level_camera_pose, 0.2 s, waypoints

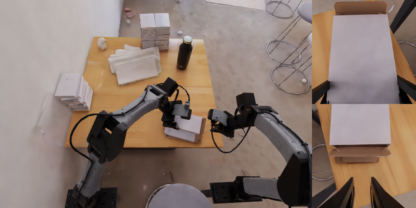R 278 735 285, -50 86 13, 27 1 96, 26. L 121 740 327, 58 80 -16, -28 1 -96, 85. Camera 818, 1 87 49, 100 -1 0
R569684321450586513527501596026 L530685332558580484472501404085

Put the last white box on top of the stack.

R569684321450585513527501596025 L529690332556581483474498404084
